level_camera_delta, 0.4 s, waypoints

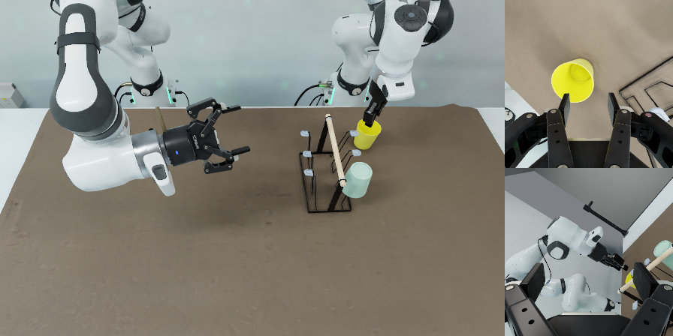R -8 504 471, 95 -6 31, 21 85 -49, 88. L 374 720 717, 9 99 10, -61 13 -79, 50. Camera 880, 1 81 59, 100 -1 0

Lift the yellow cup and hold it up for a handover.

R500500500500500500501 L495536503499503502501
